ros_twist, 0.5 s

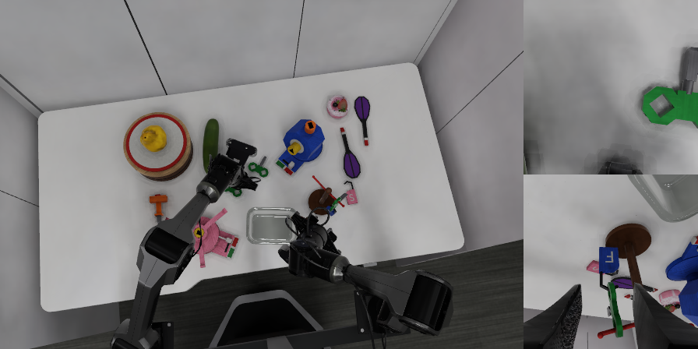R 221 -169 134, 40 -35 -85, 76 64 10, 37. L 405 33 17, 14 -9 -99, -55 -84 0, 15. Camera 65 2 1257, 27 -3 -96, -13 -99 0

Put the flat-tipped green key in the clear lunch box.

right_twist: {linear: {x: 0.000, y: 0.000, z: 0.000}, angular: {x: 0.00, y: 0.00, z: 0.00}}
right_gripper: {position: 0.037}
left_twist: {linear: {x: 0.000, y: -0.001, z: 0.011}, angular: {x: 0.00, y: -0.01, z: 0.00}}
left_gripper: {position: 0.000}
